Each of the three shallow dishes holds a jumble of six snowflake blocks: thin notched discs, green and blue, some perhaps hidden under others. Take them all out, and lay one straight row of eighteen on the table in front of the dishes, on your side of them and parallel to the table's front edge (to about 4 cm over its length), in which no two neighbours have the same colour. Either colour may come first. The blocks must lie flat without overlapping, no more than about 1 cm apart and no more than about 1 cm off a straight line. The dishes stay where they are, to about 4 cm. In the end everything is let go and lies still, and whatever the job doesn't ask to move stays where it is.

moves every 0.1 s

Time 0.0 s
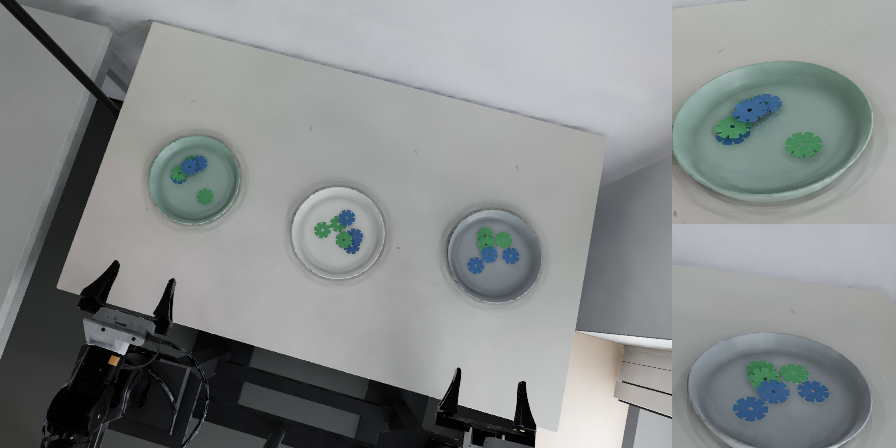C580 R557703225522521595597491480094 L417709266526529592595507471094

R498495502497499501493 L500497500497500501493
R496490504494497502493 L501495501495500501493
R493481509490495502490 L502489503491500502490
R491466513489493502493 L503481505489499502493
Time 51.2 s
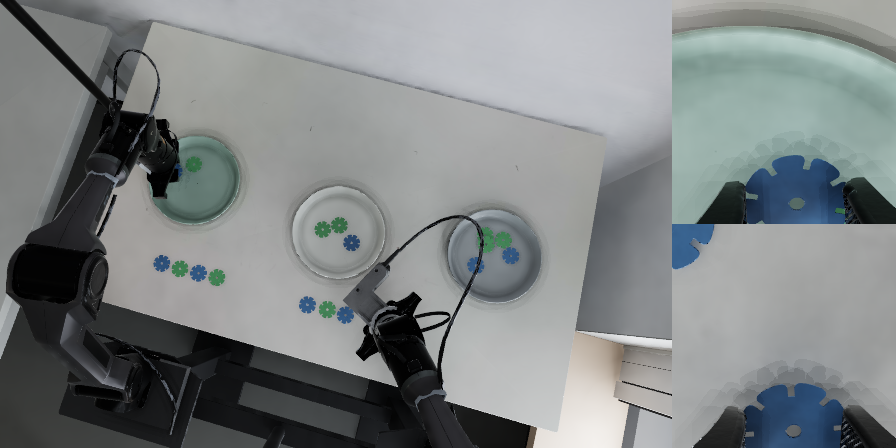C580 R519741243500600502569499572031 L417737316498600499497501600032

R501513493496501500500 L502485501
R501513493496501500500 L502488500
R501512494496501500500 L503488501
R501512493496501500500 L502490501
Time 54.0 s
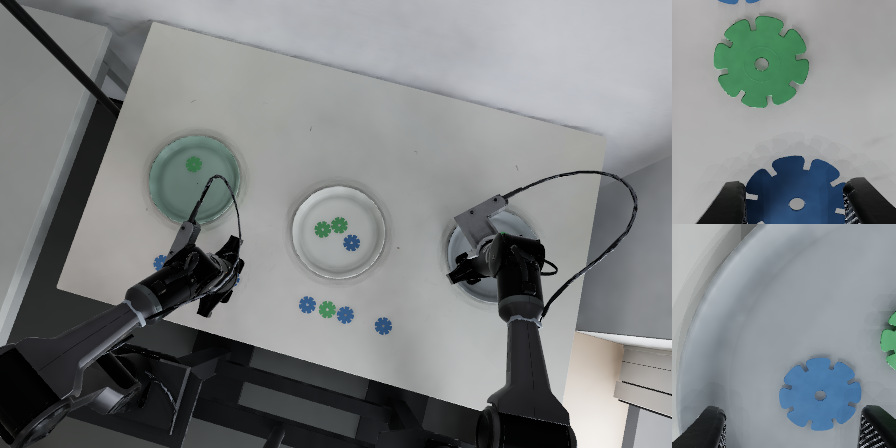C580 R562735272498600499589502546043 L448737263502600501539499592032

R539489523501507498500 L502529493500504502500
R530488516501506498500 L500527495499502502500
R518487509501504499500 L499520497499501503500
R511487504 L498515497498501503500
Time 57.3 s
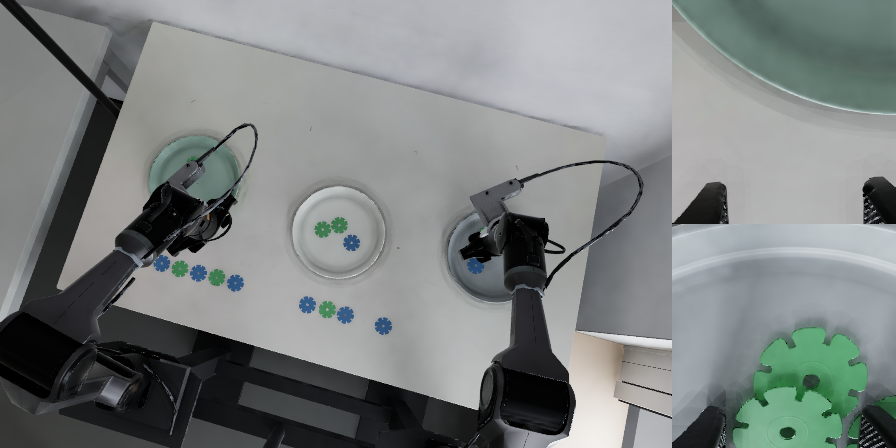C580 R570744281504600500592496538038 L437734288499600500575501566043

R497506499499499501482 L479492551500521499500
R499504499500499500492 L479491550500520499500
R500503499500499500494 L479490550501520499500
R500501499500499500494 L481489546501519499500
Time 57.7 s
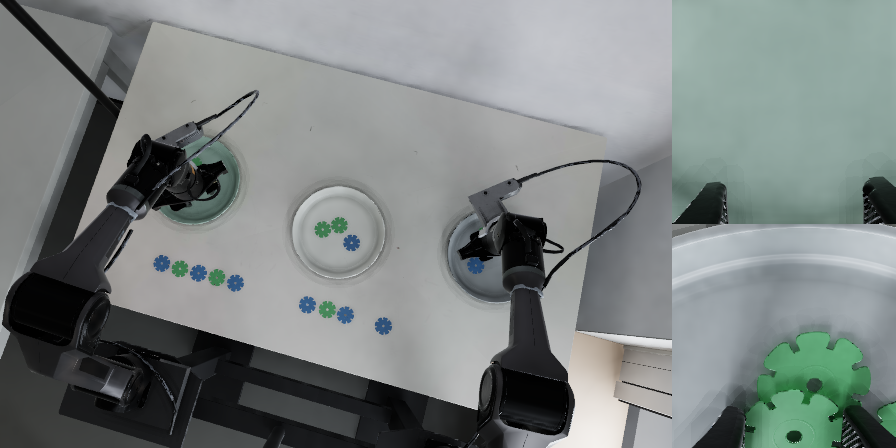C580 R569744281504600501592496539032 L431735303499600499587502549043

R500500500501499500494 L483488542501518499500
R500490500501499500504 L486487535501516499500
R500481500 L488486530502515498500
R500472500500499502500 L492485523502513498500
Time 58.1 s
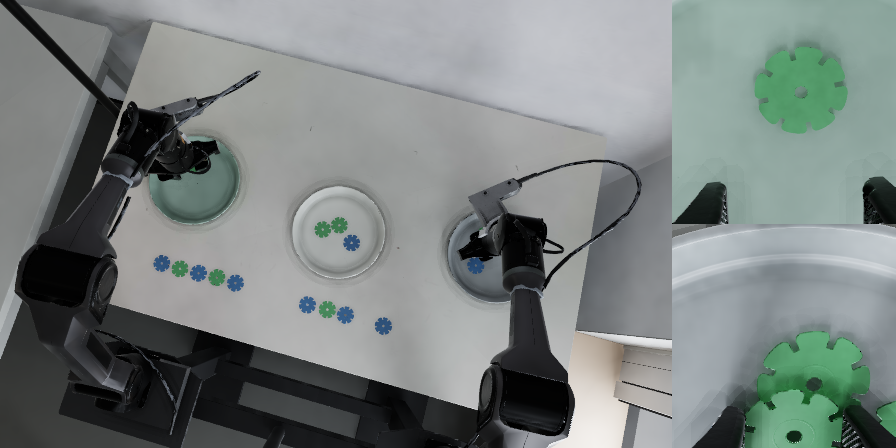C580 R569744281504600501592496539032 L425735317498600498595502530043

R500462501500500503500 L494485518502511498500
R500467502 L497485511502506498500
R499476501 L499485506503503498500
R500485501 L501484504503501498500
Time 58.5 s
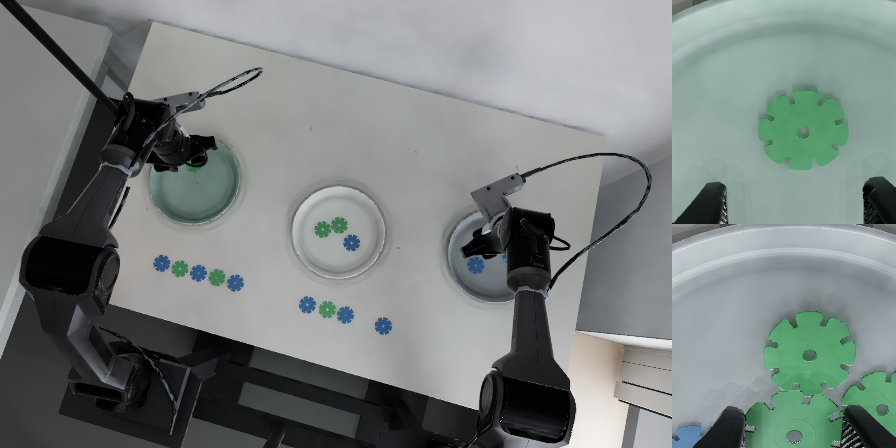C580 R569738281503600500592497540032 L424736319498600497597503522043

R501487501 L501484503503500498500
R501487501 L501484503503500498500
R501488501 L501484504503500498500
R501490501 L501485503503500498500
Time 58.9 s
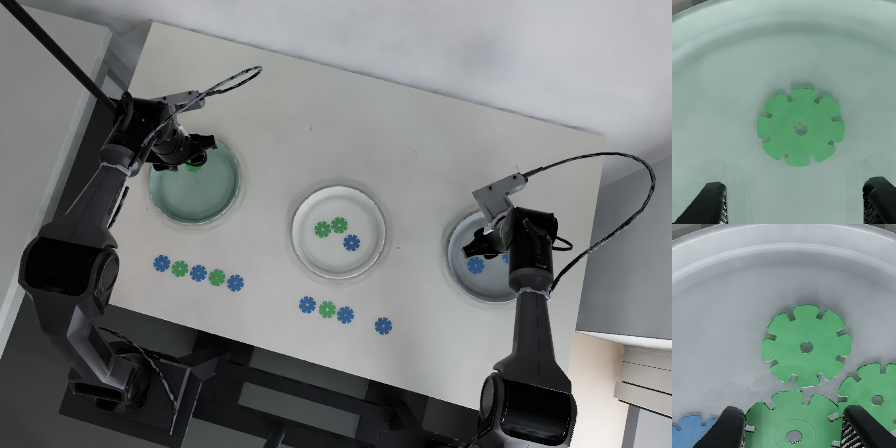C580 R569736281502600500592498540032 L424734320499600498597502522043

R501493501 L500488503503500498500
R500497501 L500493501
L500497501
hold
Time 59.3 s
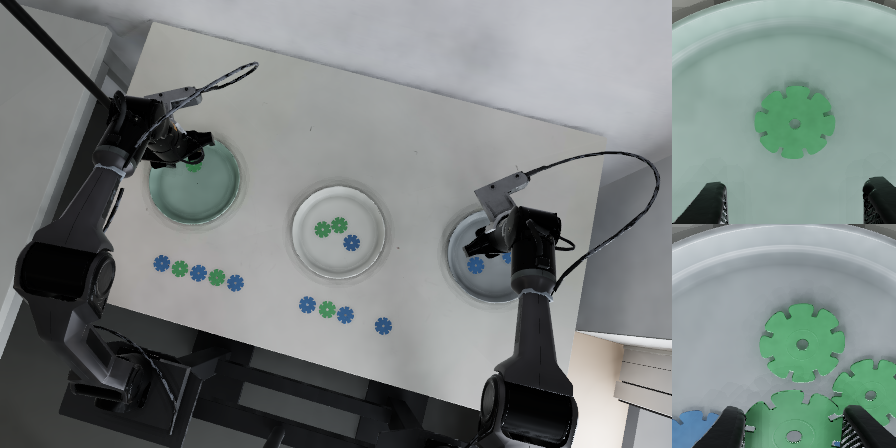C580 R569734282502600501592498540032 L424732320500600500597500522043

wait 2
R496500496499498500500 L501509503
R492501492499497500500 L501518507
R485502485499495500500 L501527508
R480504479499494500500 L502533508
R472506474499493500500 L502527506
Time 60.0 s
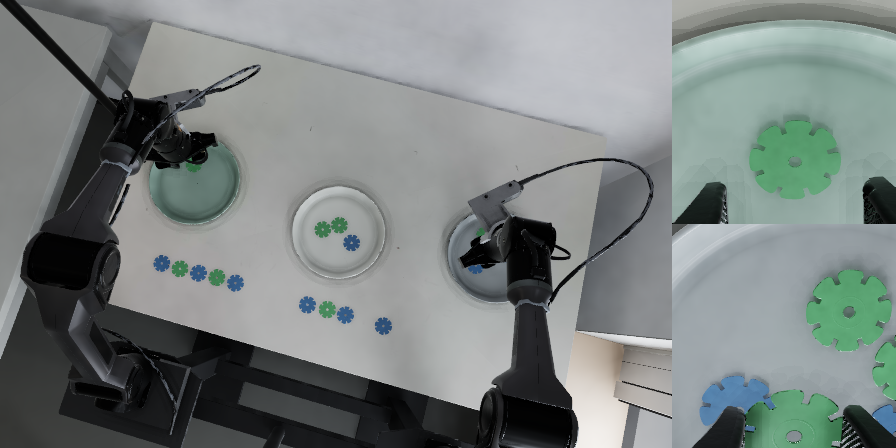C580 R565734276502600500590499543032 L424738322500600499597500523043

R467506471500492501500 L501522502
R463507468499492501500 L502517500
R461508466499491501500 L502515499
R461508465499491500500 L502514499499501501500
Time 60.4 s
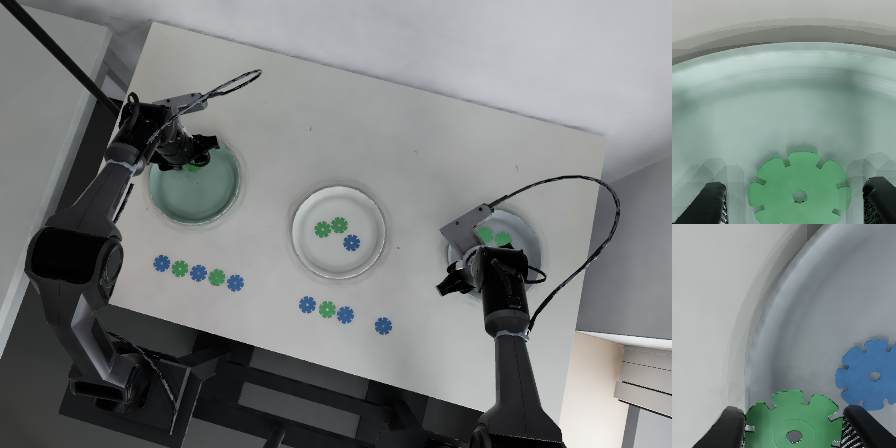C580 R554733265501600500585499552032 L424742322500600499597500523043

R461509464499491500500 L502513498498501501500
R461510463499492501500 L502511499
R461511462499492501500 L502507500
R463511463499492501500 L502507500
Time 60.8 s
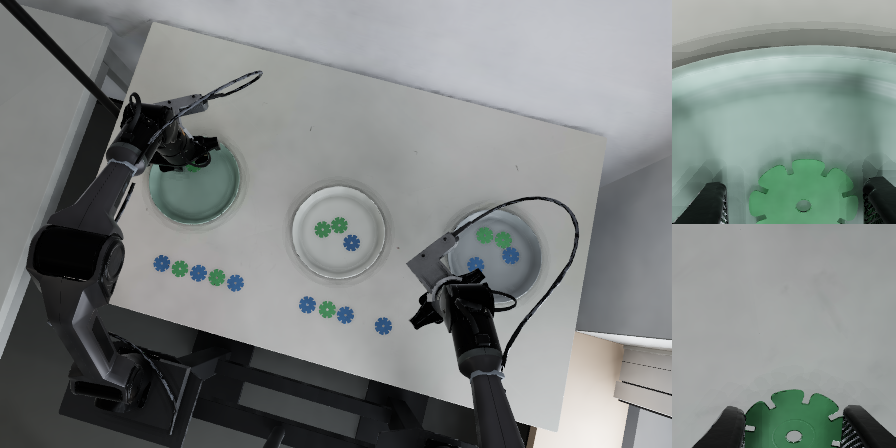C580 R542733253501600501579499561032 L424744322500600498597500523043

R465511465498492501500 L502507500
R470513469498493500500 L502507500
R473515473497494500500 L502507500
R479521478497494500500 L501507500499500500482
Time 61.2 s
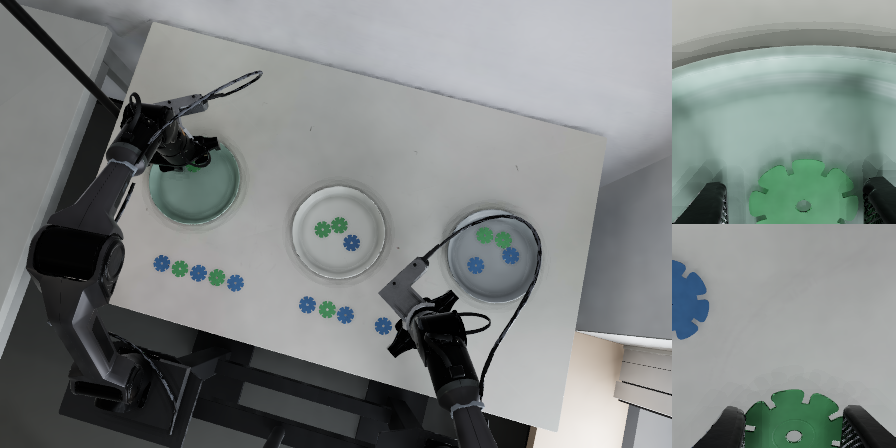C580 R532734244500600501574499568032 L424744322500600498597500523039

R484525482497495500500 L501507500499500500482
R490529487498496500500 L500505499499500500491
R494531490498497500500 L499504498500500500494
R497528493497498499500 L499502499500500500494
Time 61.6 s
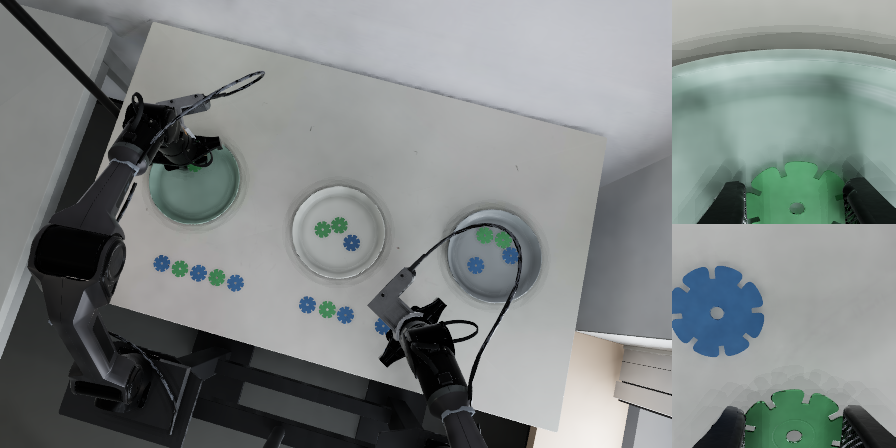C580 R529739241499600503571499571032 L425744322500600499598500522031

R498526494496498499500 L499501499501500500494
R499520494496499499500 L499491499501500500504
R500517493496499499500 L499481499
R500515493496499499500 L499472499
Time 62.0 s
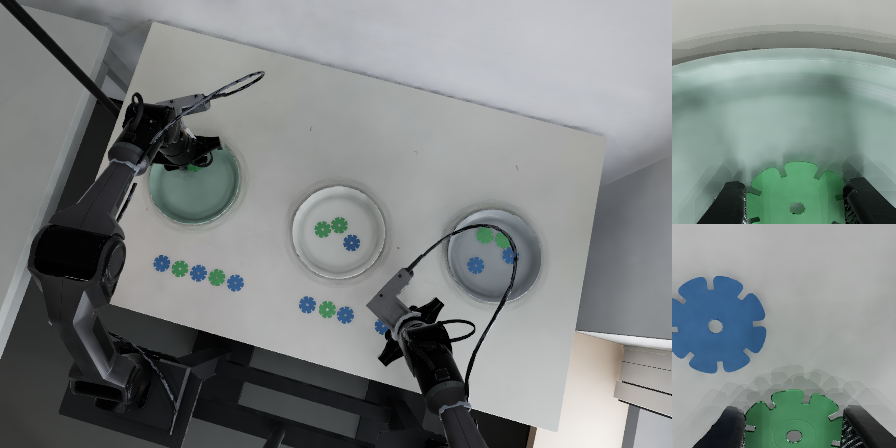C580 R529741241499600503570498571032 L425743322500600498598500522031

R500515493496499499500 L499462500
R500515493495499499500 L499466501
R500514493495500499500 L498475501
R500511494496500499500 L498483500
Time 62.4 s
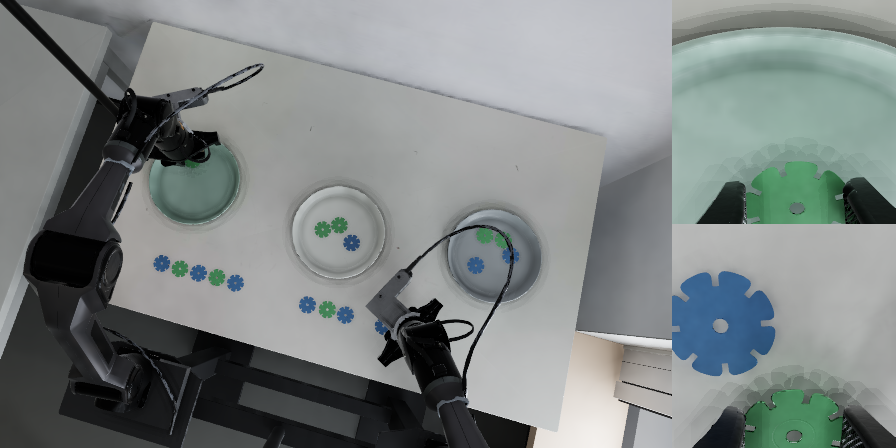C580 R529743240500600500570500572032 L426737322501600498598500522031

R500506496 L497486500
R500503498 L497486501
L498486501
L498489501
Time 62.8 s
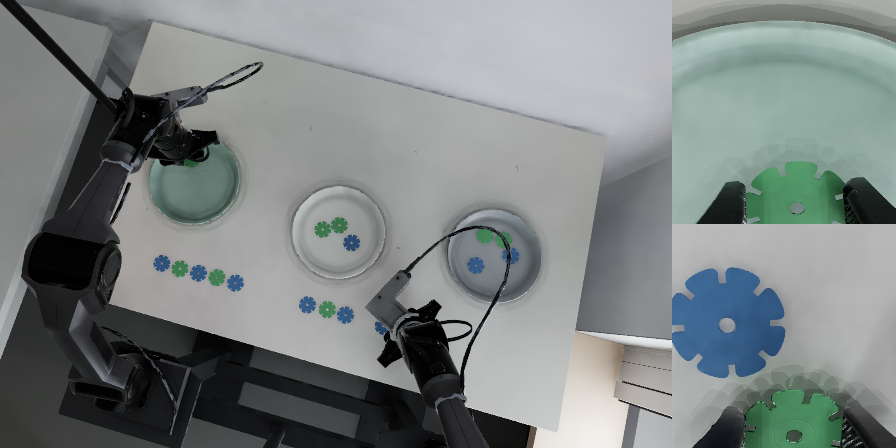C580 R529744239500600499570501572032 L426736322501600499598500522031

L498493501
L498497500
hold
hold
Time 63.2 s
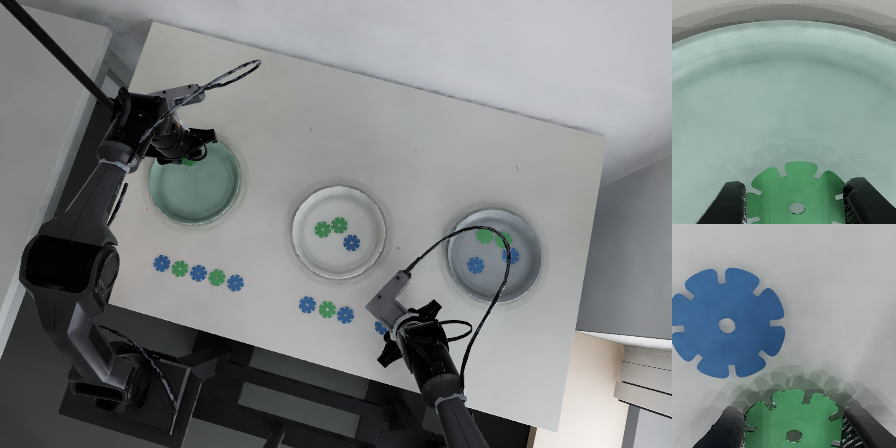C580 R529744239500600499570501572032 L425734322501600500598499522031

hold
hold
R500500499500500500514 L503501494500498500500
R500500500500500500512 L507502487500496500500
R500499500500500500506 L514503474499493500500
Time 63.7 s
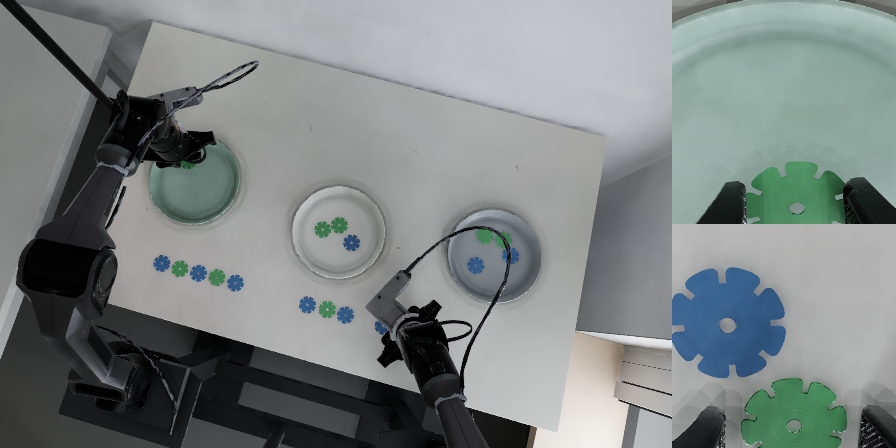C580 R529744239500600499570501571043 L425733319500600499597500525031

L520505466500492500500
R500490500 L527506456500490499500
R501482500 L531507451500489499500
R507472506501499500500 L532508447500488499500
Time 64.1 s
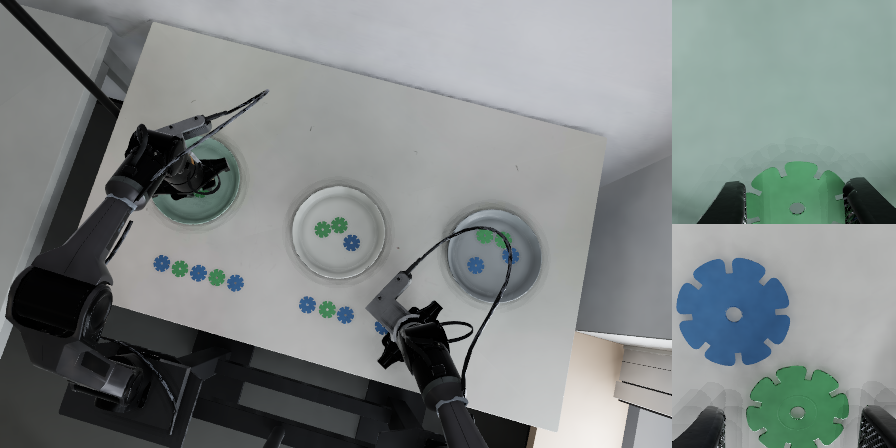C580 R529742239500600498570501572043 L433733304500600498593501536031

R513466512501498500500 L532509445500487500500
R527473522501497500500 L532510444500486500500
R537481528501496500500 L531510444500486500500
R550488536501495499500 L531511444500486499500
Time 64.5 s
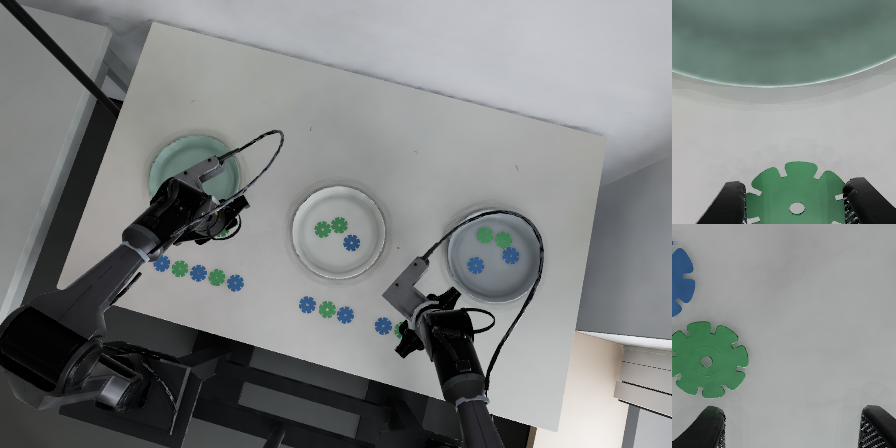C580 R537735246500600499568501573043 L443733285500600499587500550031

R558492541500494499500 L530511443499486500500
R564493544500494499500 L528512446499486500500
R566492545500494499500 L525511450498486500500
R566491544501494499500 L520515459498488501500
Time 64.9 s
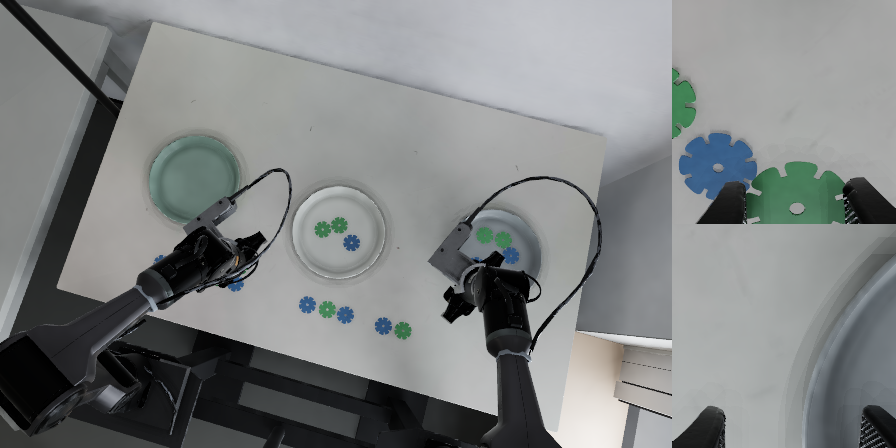C580 R557735261499600499565501576043 L452733268501600500578499563031

R565490543501494499500 L517519465498489501500
R558490537501495499500 L511527475498491502500
R551489532501495499500 L507533482498493502500
R538488523501496499500 L502533489498496502500
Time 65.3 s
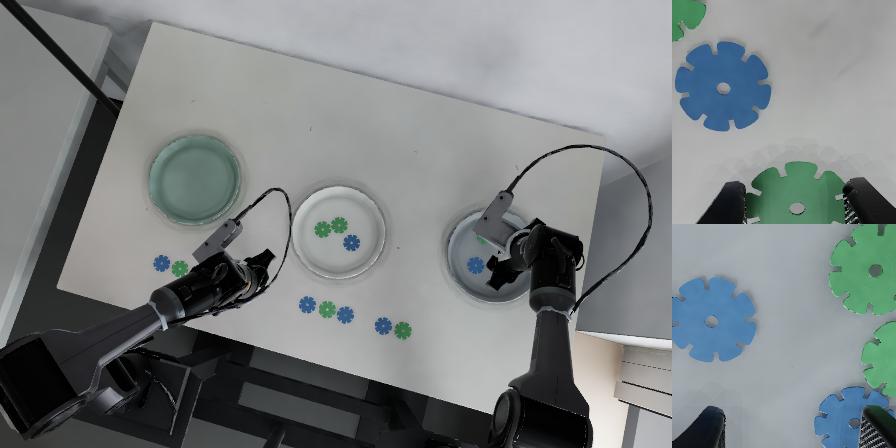C580 R575736274499600498561502579043 L457738261502600501570498571031

R528487517501496499500 L500530492498498503500
R517486509502497499500 L498522494498500503500
R509485504502498499500 L497517494498501503500
R506485501 L497514494498501503500
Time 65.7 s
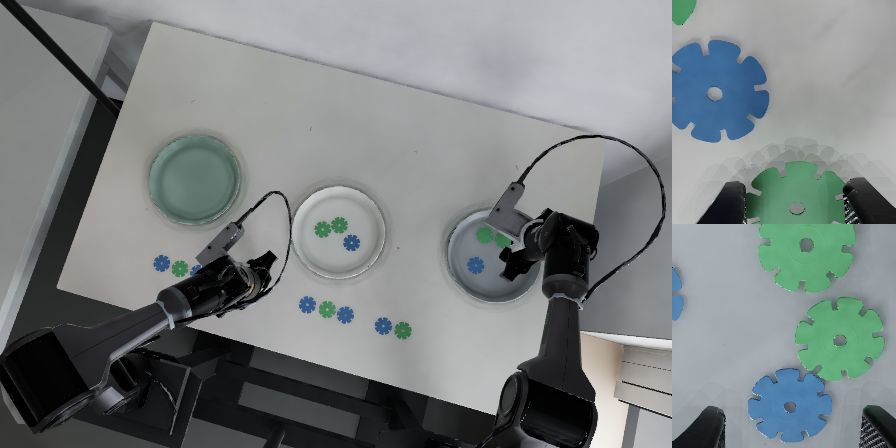C580 R579736277499600497559503581043 L457741261503600502569497572031

R505485501 L497514494498501503500
R505485501503499498500 L497514495498501504500
R505485501503500498500 L497514495498502504500
R504486501 L497510495498501503500
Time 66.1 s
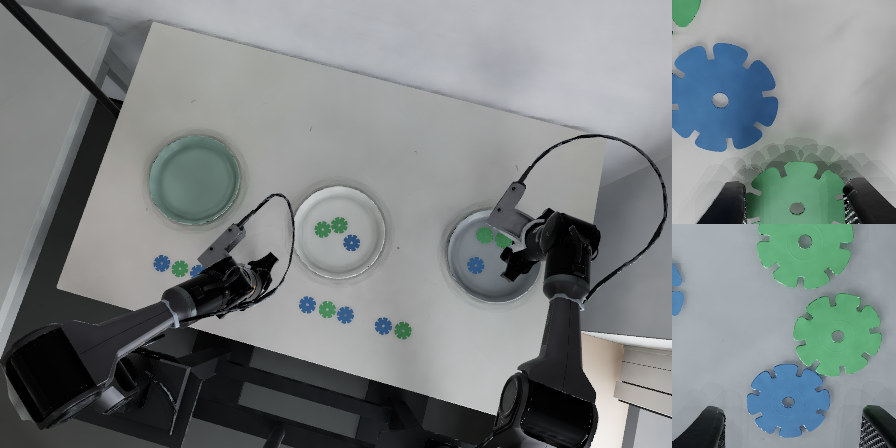C580 R580735277499600498559502581043 L457743260501600501570499572031

R503488501 L498506497
R502492501 L499503498
R502496500
hold
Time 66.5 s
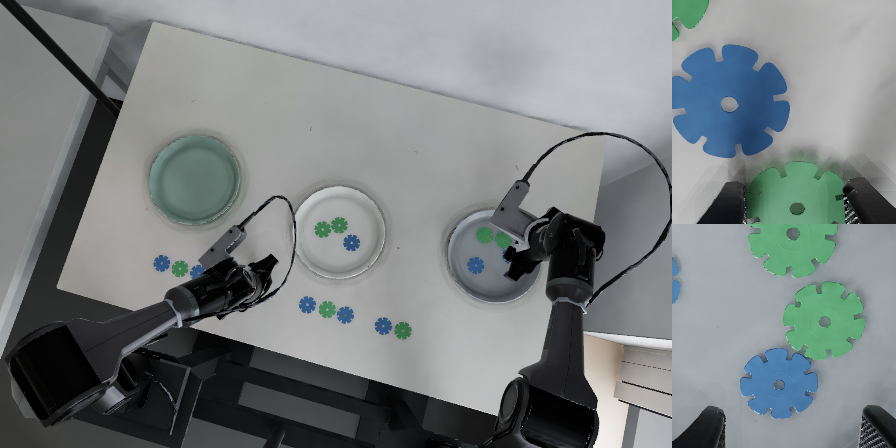C580 R580733277500600500559500581043 L457744260500600500570500572031

hold
hold
hold
R499501500500504501500 L499500500500500500514
R498501500500509501500 L499500500500500500512
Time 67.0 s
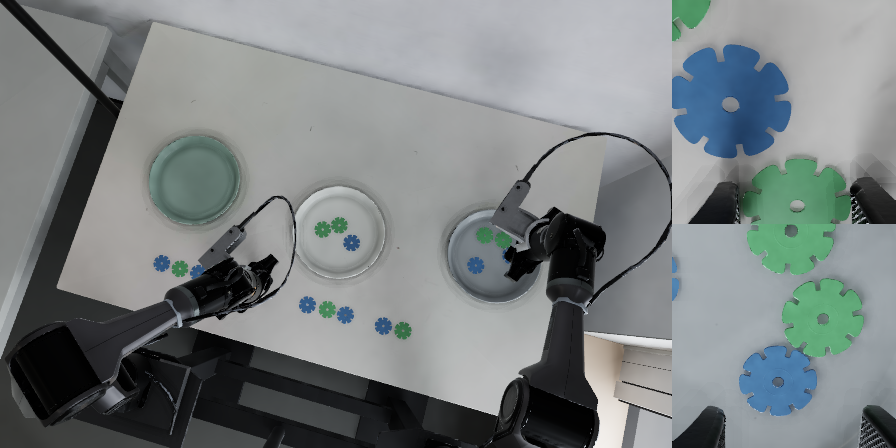C580 R581732277500600500560500580043 L456745259500600500570500572039

R496501499500515501500 L500499500500500500507
R495501499500519501500 L500498501
R493502498500522501500 L500492501500501500500
R491504497500524501500 L500486500500502500500
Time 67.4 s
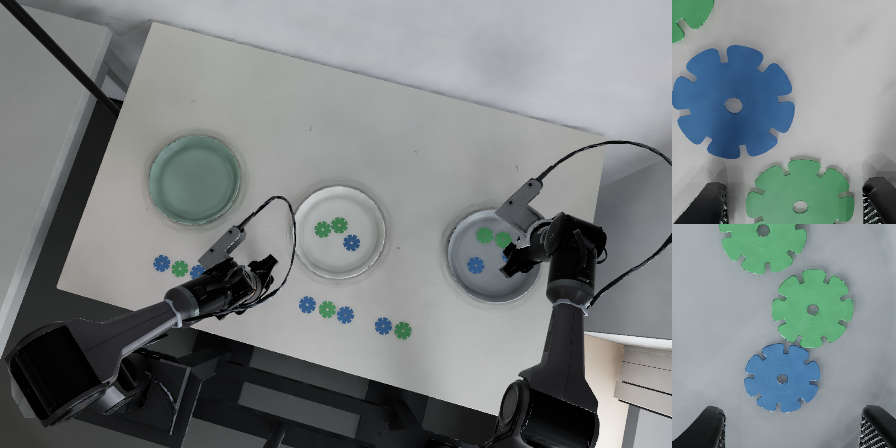C580 R580732276499600500576501565043 L456744259499600500570501572042

R489505497500526501500 L501480501500509500500
R488506498500527501500 L502477502501514499500
R488506499500529501500 L505477503501521499500
R487506498501531501500 L507479504501524500500
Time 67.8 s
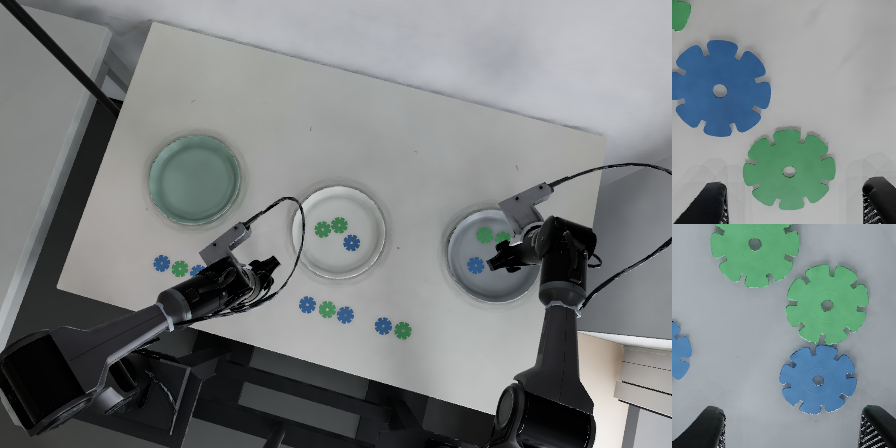C580 R578732275499600499591502542043 L457739260500600501579500562042

R486506498501532500500 L511481506500527500500
R486506498501532500500 L513483507500530500500
R485506498500533500500 L516487507501533500500
R484506497500533501500 L517491508501535500500
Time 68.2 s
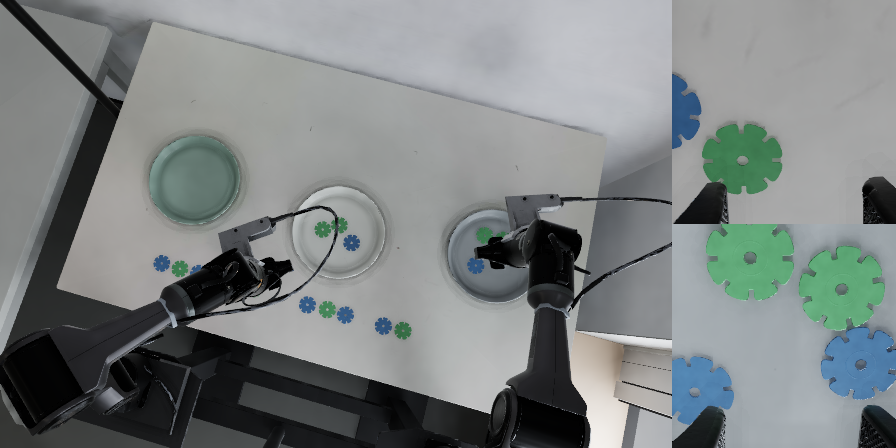C580 R573733274498600498600502501043 L461734263501600502596499529042

R484507497501533500500 L521494510501537500500
R484507497501532500500 L524494511501539500500
R486507497501531500500 L528493513501541500500
R487507497500530500500 L530492514501542500500
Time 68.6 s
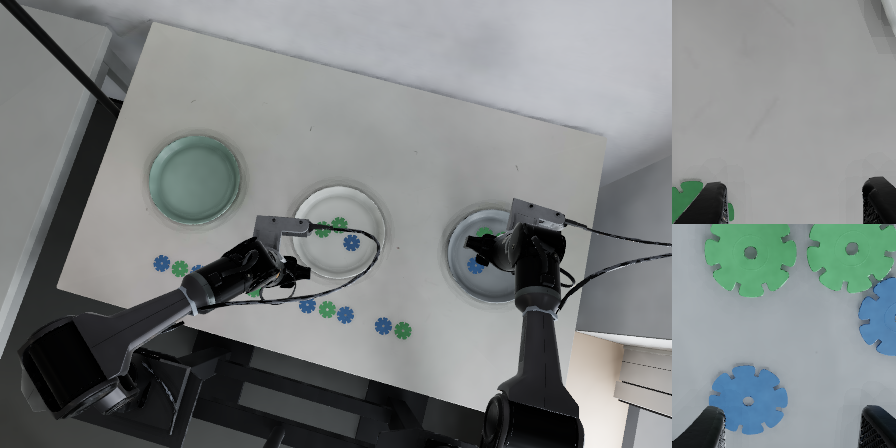C580 R569734273498600499595501469043 L467734267500600502600500491042

R488508498500528500500 L532492515501543499500
R489509498500526500500 L533491515502543499500
R491510498501523500500 L533490515502544499500
R492511498500521500500 L533489515502544499500
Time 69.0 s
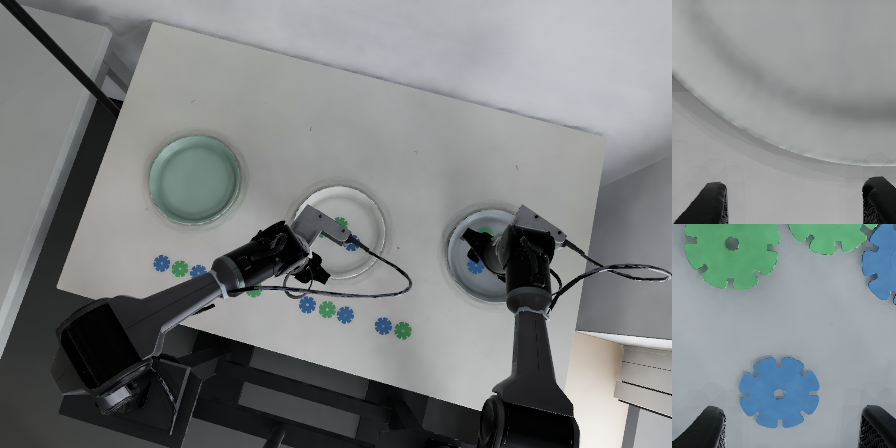C580 R566735272498600499579501439043 L479735273500600502580501440042

R494512499500518499500 L533488515502543498500
R495513499500516499500 L533486515503542498500
R496518499500510499500 L532485514503541498500
R497523499500504499500 L532484513503541497500
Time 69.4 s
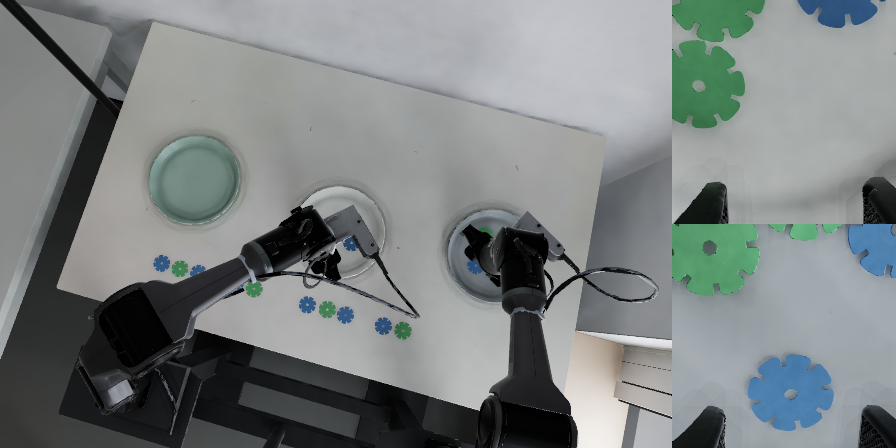C580 R564737272498600501568502427043 L489735279500600502544502410042

R498522499 L529484512503539497500
R499521499 L527483511503538497500
R499518499 L524482509503535497500
R499516499 L522481508503533497500
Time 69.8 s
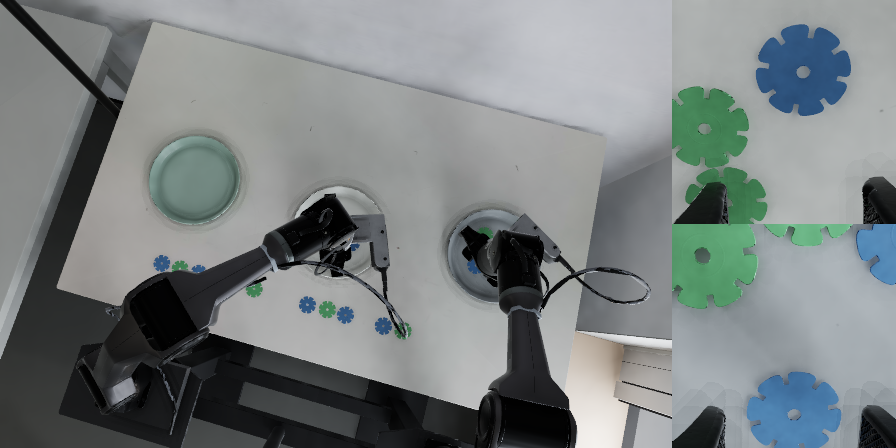C580 R564740272498600501568502427043 L496736283501600502504502400042

R499516499 L519480506503530497500
R499516499 L517479505502528496500
R498516498497499500500 L515479503502524496500
R498516497497499500500 L513479503502521496500
